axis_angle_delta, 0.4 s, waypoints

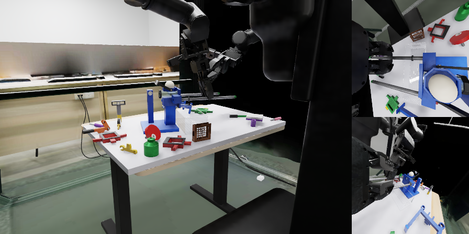R 408 -65 224, -21 93 -31, 41 -21 -89, 35. L 302 27 140, -20 -21 -96, 92 -37 -11, 12. Camera -407 690 313, 79 -55 -26, -57 -82 0

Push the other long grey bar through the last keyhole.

right position: 0.0 0.0 0.0; rotation: -0.04 0.89 0.46 0.1; gripper: 3.6
left position: 0.3 0.7 0.0; rotation: -0.42 -0.91 -0.07 2.0; gripper: 0.0
